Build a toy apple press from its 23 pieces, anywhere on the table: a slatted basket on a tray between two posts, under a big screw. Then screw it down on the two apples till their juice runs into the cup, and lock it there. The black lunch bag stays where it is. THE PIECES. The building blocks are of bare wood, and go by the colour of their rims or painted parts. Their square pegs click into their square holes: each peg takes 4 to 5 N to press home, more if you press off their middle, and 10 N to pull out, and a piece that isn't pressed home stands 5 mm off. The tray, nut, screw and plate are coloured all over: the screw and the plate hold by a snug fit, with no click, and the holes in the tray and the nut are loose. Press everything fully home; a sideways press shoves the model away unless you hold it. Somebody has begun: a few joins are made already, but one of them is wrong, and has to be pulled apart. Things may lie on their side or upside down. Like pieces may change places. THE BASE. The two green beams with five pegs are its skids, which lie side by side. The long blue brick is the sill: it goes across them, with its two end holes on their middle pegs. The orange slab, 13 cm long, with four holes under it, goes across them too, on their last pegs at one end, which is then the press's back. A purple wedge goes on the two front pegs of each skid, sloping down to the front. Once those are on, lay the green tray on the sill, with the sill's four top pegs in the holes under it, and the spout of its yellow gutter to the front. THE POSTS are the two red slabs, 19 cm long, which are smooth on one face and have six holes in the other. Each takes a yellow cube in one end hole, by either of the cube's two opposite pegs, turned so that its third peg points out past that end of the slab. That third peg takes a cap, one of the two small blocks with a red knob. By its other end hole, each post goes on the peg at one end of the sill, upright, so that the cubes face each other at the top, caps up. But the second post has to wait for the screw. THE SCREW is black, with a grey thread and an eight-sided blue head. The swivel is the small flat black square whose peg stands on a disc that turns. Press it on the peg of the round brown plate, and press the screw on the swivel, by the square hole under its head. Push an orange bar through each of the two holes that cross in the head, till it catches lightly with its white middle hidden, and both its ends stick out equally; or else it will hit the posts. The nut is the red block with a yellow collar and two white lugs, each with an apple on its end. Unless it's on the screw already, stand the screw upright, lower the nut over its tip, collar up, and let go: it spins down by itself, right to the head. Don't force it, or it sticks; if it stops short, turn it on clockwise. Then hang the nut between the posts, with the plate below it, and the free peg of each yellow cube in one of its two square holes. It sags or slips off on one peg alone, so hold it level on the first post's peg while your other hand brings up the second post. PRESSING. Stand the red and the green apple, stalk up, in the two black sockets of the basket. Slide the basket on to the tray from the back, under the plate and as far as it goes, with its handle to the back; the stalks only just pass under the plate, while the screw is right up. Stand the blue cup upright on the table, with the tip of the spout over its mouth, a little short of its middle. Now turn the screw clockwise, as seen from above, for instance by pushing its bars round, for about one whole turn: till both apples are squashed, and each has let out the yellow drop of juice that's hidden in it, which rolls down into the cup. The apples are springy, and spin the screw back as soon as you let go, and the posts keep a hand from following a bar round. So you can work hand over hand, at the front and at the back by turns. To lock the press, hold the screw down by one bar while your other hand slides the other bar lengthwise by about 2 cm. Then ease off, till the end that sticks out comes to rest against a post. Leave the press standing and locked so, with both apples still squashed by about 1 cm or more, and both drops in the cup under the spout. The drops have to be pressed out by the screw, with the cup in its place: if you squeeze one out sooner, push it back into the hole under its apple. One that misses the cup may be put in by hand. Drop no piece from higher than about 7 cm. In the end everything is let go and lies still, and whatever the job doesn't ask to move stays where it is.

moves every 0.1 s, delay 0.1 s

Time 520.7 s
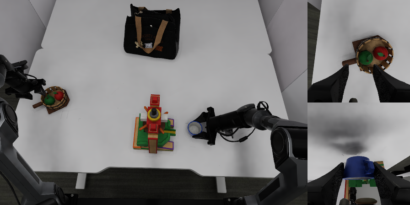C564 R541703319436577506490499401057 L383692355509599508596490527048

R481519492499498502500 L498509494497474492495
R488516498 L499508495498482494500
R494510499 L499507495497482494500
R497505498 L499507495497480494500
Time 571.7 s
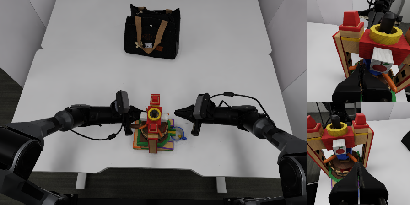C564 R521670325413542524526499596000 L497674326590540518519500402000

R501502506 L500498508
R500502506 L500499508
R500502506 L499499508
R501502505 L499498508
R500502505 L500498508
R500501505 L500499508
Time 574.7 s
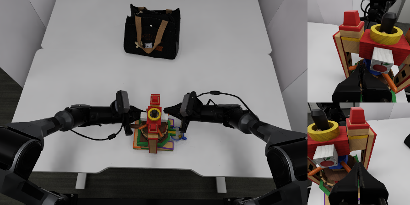C564 R512674329413542525528499596000 L497675326590540518519500402000

R504504492 L499498508
R505505485 L499499508
R505504479498499500500 L500498508
R504502476 L492497506
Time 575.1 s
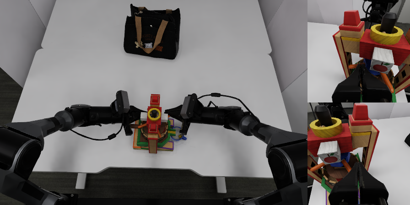C564 R513675327413543525528499596000 L497675326590540518519500402000

R503500474 L485496503500497501500
R501499474 L475490499500497501500
R499497475 L468484495
R497498481500507502500 L471485492
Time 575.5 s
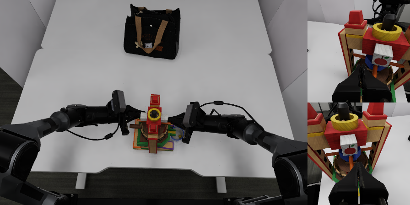C564 R514675319413543525527500596000 L492673326590540519521500402000

R497499486500514501500 L476490491
R498500491500519501500 L479495491
R499500493500521501500 L480496491
R499500494500522501500 L483497488
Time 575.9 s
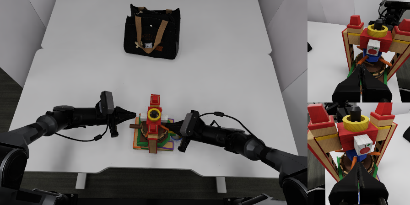C564 R512675315417543537541500591000 L485671323590540519521500402000

R498500494500522500500 L487498486
R499500495500522500500 L489498484
R501501496500522500500 L490499484
R499501495500519500500 L497500478501493501500
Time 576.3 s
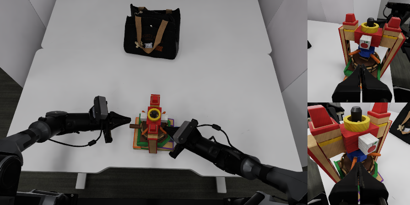C564 R511675313427542554559499581000 L481671318590540519521498402000

R498500494500514500500 L504501474501487501500
R497500494500510500500 L507501477501484501500
R498499496500506500500 L507501487501480501500
R498499498 L507501494501479500500
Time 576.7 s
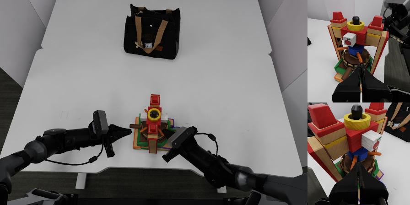C564 R510675310438543566573500568000 L483671308587540527530499405000

R499498500 L505501498500480500500
R498497501 L501500502500485500500
R498497501 L499500502499488501500
R498497501 L500500501500489501500
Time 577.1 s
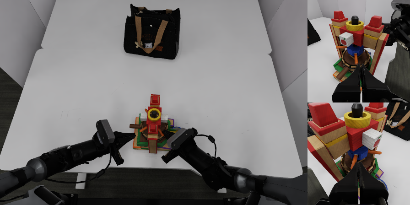C564 R510676310440544567574500567000 L486671305582540542546499411000

R498497501 L502501499500489501500
R498497501 L501501499500488501500
R498497501 L501501499499488500500
R498497501 L500501499499490500500
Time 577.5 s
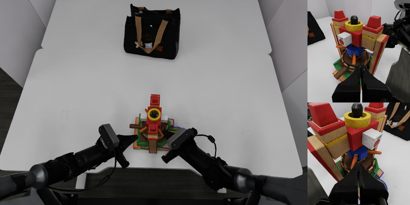C564 R510676310440544567574500567000 L488672304577540550555500416000

R498497501 L498501500499493500500
R498497501 L497501501499496501500
R498497501
R498498501
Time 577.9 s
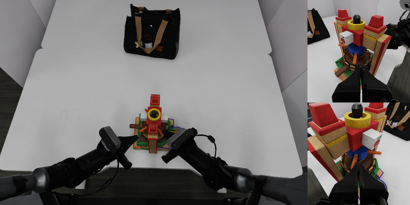C564 R510676310440544567574500567000 L487672304573540555560500420000

R498498501
R498498501
R498498501
R499498500
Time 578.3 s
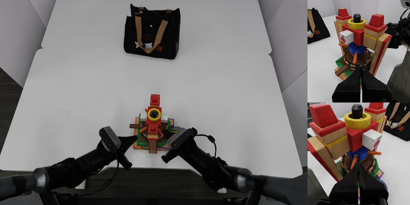C564 R510675310440543567574500567000 L487672303573541555561500420000

R499498500
R499499501
R499499501
R499498501
R499498501
hold
R499499501
R499499501
R499498500
R499499500
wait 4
L500505508500503500522
L500510514500505501522
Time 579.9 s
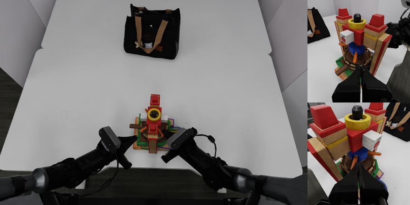C564 R510675310440543567574500567000 L487672304572541555561500421003

L501513515500507501515
L503510509501506501500
L505506507500505500500
L506505508499504499500
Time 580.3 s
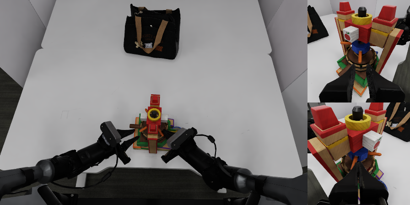C564 R510675310439543567574500567000 L487676308575542552556501417022

L506505509499503499500
L505504506
L506503505
L507502505
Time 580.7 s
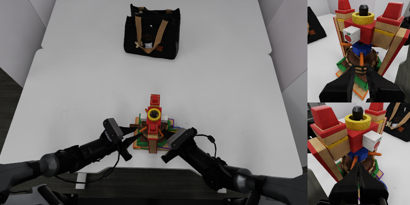C564 R510675310439543567574500567000 L488677310576542549554501416022

L508501505
L508501505
L506502503
L504503502499500499478
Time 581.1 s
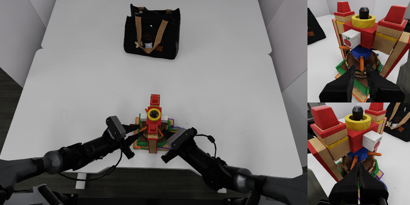C564 R510675310439543567574500567000 L491676312576542549554501416022

L502504501499500500478
L501503500499500500492
L501503501499500500494
L501503501499500500494
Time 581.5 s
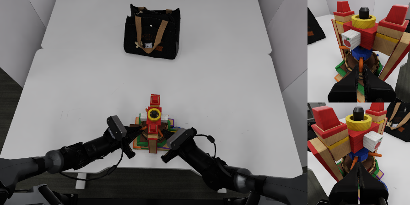C564 R510675310439543567574500567000 L491676312576542549554501416007

L501503501499500500494
L501503501
L501503501
L501503501
L501503501
L501503500
L501502500
L501502500
L501503500
L501503500
L501502500
L501502500
L501503500
L501503500
L501502500
L501502500
L501503500
L501503500
L501502500
L501502500
L501503500
L501503500
L501502500
L501502500
L501503500
L501503500
L503500502500500499494
L506498504
L508498505
L508498505
L507499505
L506499505
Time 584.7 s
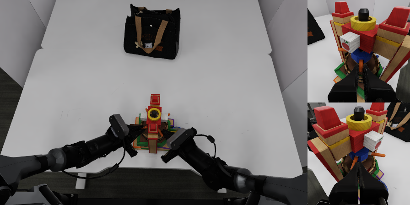C564 R510675310439543567574500567000 L493676313577542549554500416007

L506499505
L506499504
L506499505501500498494
L506499505
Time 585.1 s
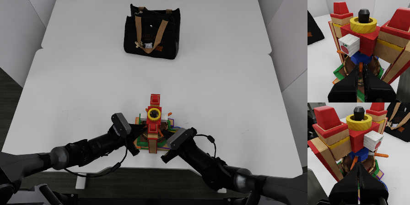C564 R510675310439543567574500567000 L494676314577542549554500416007

L505499504
L504498503
L502498502
L502498502
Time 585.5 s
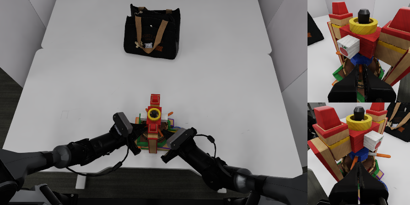C564 R510675310439543567574500567000 L495676315577542549553500415007

L502498502
L502498502
L502498502
L502498502
L501498502
L501498501
L499502500499500500494
L498505499499500501494
L498504499499500501514
L498504499499500501514
L498504499499500501510
L498503499
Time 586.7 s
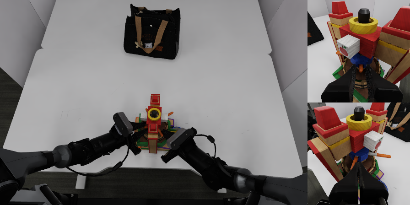C564 R510675310439543567574500567000 L496676315577542549553500415019

L498503499
L498503499
L498503499
L490503493
L481504488
L476504484
L476503483
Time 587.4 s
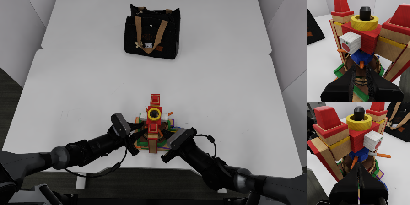C564 R510675310439543567574500567000 L493677314576542549554500416019

L479502484
L486501487
L488502489
L489502489499502501500
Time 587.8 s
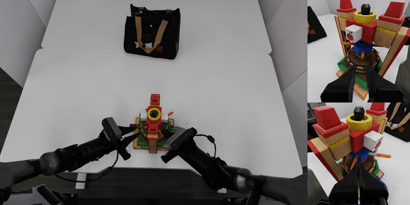C564 R510675310439543567574500567000 L487677311577542549554500416019

L488502489
L489503489
L489503489
L490503490
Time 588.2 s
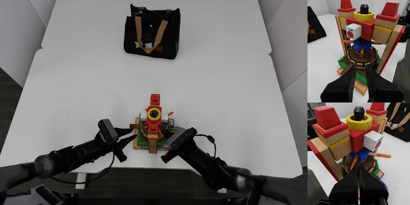C564 R510675310439543567574500567000 L484677309577542548553500415019

L490503490
L493503491
L495503493
L496503494
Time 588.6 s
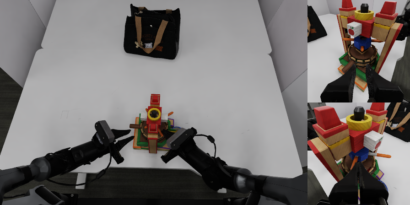C564 R510675310439543567574500567000 L482677308577542548553500415019

L497503494
L497503494
L497503494
L497503495
L496503495
L496503495
L497503494
L497503494
L497503494
L496503495
L496503495
L497503495
L497503494
L497503494
L496503495
L496503495
L497503495
L497503494
L497503494
L497503495
L496503495
L496503495
R502499504500497500500 L491495494500504498529
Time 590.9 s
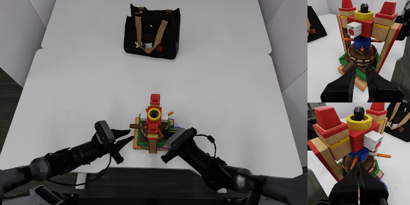C564 R510675310439543567574500567000 L482676308577542548552500415019

R505499507500494500500 L486486493500508496529
R507500507499491500500 L484480490500514499527
R507500506499490500500 L485478488500518503514
R505500503499490500500 L490485490500513504506
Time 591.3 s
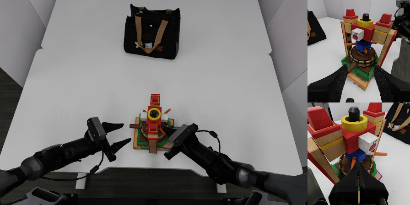C564 R511675312435542563570499572000 L478671308582538542546499411056

R503499502500490500500 L495495491499507503500
R502498502500491500500 L498500494499503502500
R501496503500491501500 L498501497
R499495505501491502500 L498500498
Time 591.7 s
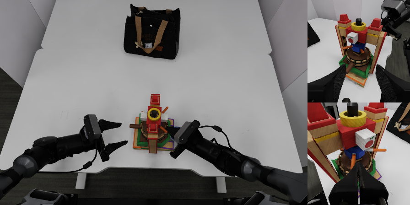C564 R513676313429544555561499579000 L477668306585540534537500407059

R498495505501491502500 L498500498
R498494505501490502500 L498500499
R499494505500491502500 L498500499
R499495505500491502500 L498500499
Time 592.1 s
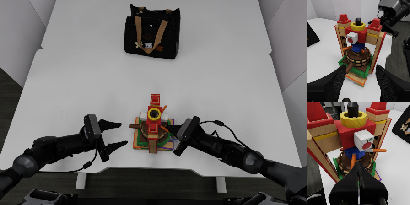C564 R513676314424544548553499585000 L477668306585540534537499407059

R499495505500491502500 L498501499
R500495505501491502500 L498501499
R500495505501491502500 L498501499
R499496505501492501500 L499500498
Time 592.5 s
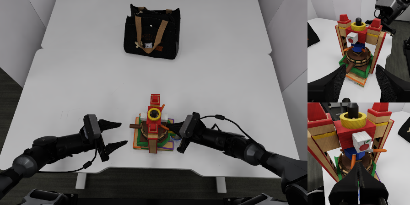C564 R514675315419543539544499590000 L477668306585540534537500407059

R499496506500493501500 L499501498
R499496506500494501500 L499501498
R499496506500495502500 L499501499
R500496506500495502500 L499501499
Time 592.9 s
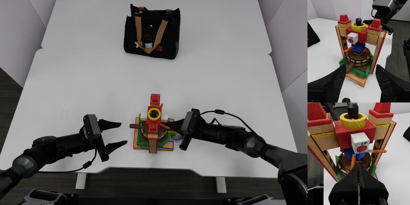C564 R514675316416544533536499593000 L477668306585540534537500407059

R500496507500495502500 L498501499
R500496507500495501500 L498501499
R501496507501495501500 L499501499
R512492504501497501500 L499501499
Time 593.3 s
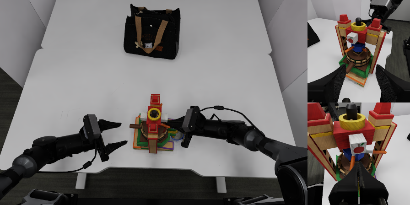C564 R514675318414543527530500595000 L477668306585541534537500407059

R522487501
R527485493500503501530
R526484488500506501530
R523487486500507501520
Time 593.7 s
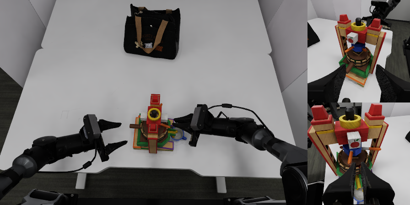C564 R520673317414543527529500596019 L477668306585541534537500407059

R515491491500505501500
R510493491500506502530
R507494490500508502530
R507495490501509501516
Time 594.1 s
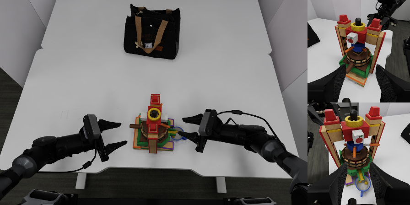C564 R525671312415543531534500594051 L476668306585541534537500407059

R507496494501509501500
R507497496501508500500
R506498496500508500500
R506498497500508500500
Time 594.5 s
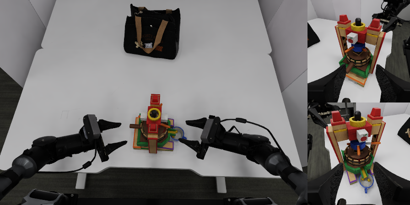C564 R526670308417542536540500592060 L476668306585541534537500407059

R506498497500508500500
R505498499500506500500
R504498501500505500500
R503498503500504501500
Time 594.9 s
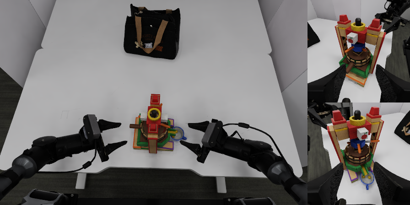C564 R527670306419543540545500589060 L476668306585541534537500407059

R503498503501503501500
R502498503501503500500
R502498503
R502498503
